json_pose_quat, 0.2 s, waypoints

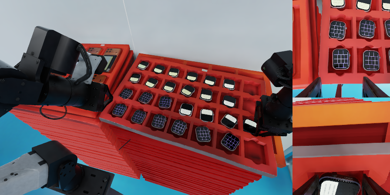R 283 -184 -14, -1 9 -100, -100 7 1, 50. L 202 270 140, 57 -4 -82, -7 -100 0, 47. Camera -19 30 465, 57 27 -77, 27 -95 -14
{"right": {"position": [0.283, -0.184, -0.014], "rotation": [0.028, -0.680, 0.732, 0.035], "gripper": 0.050}, "left": {"position": [0.202, 0.270, 0.140], "rotation": [0.012, 0.953, -0.033, 0.302], "gripper": 0.047}}

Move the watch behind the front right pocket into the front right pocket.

{"right": {"position": [0.283, -0.185, -0.018], "rotation": [0.028, -0.680, 0.732, 0.031], "gripper": 0.051}, "left": {"rotation": [0.012, 0.953, -0.033, 0.301]}}
